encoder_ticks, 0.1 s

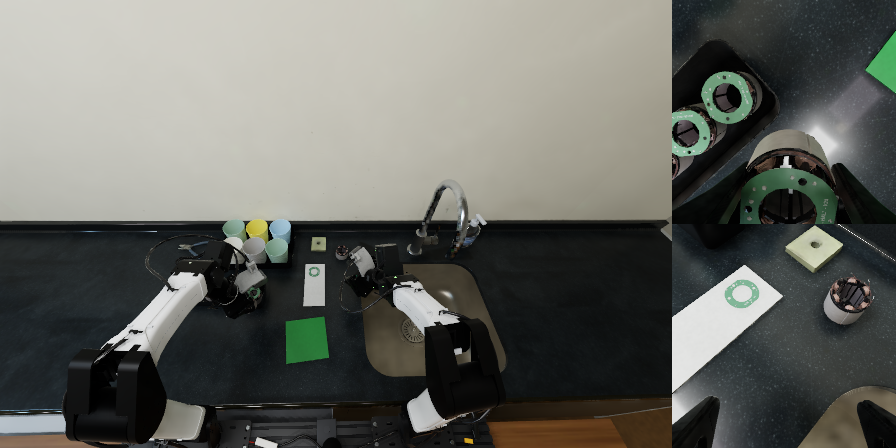R joints 9 92 54 -10 -24 -29, 396 -124 106, 53 49 -69, 70 -71 4, 74. L joints -3 87 65 -57 12 48, 300 197 114, 16 -23 -96, -79 -61 1, 46. Camera -42 -38 849, 66 -3 -75, -2 -100 2
2146,3095,2659,1931,1778,1722,74,2013,3040,2788,1403,2189,2595,46

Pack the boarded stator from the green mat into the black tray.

2159,3160,2741,1930,1782,1728,74,2088,3080,2854,1374,2221,2764,25
